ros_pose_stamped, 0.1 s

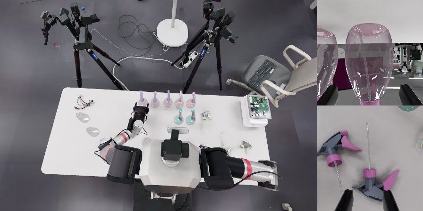R 75 -281 82, 40 32 -86, 67 -74 4, 39. L 437 209 101, 91 -4 -42, 4 100 0, 85. Camera -6 52 1386, 32 2 -95, 5 -100 0
right_pose: {position: {x: 0.0750, y: -0.2805, z: 0.0816}, orientation: {x: -0.897, y: -0.352, z: -0.254, w: 0.079}}
right_gripper: {position: 0.0386}
left_pose: {position: {x: 0.4374, y: 0.2089, z: 0.1014}, orientation: {x: 0.019, y: 0.843, z: -0.011, w: 0.537}}
left_gripper: {position: 0.0850}

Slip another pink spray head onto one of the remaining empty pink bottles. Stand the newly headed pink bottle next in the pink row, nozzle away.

right_pose: {position: {x: 0.0750, y: -0.2805, z: 0.0815}, orientation: {x: -0.897, y: -0.353, z: -0.255, w: 0.079}}
right_gripper: {position: 0.0382}
left_pose: {position: {x: 0.4258, y: 0.2112, z: 0.1092}, orientation: {x: 0.019, y: 0.845, z: -0.010, w: 0.535}}
left_gripper: {position: 0.0852}
